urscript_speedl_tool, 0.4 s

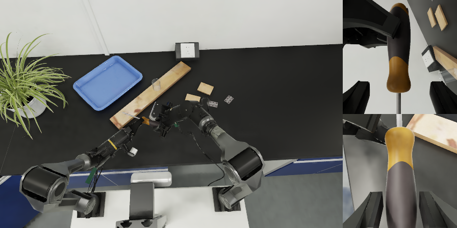R -60 792 370, -62 78 9, 20 4 98, 29. L -133 781 374, 71 5 70, -26 94 20, 63. Camera 968, 0 88 47, 100 0 0

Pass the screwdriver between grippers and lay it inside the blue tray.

speedl(in_tool([0.000, 0.000, 0.000, 0.00, 0.00, 0.00]), a=5) # right
rq_move(229) # right
speedl(in_tool([0.001, -0.002, 0.021, 0.01, -0.01, 0.00]), a=5) # left
rq_move(92) # left
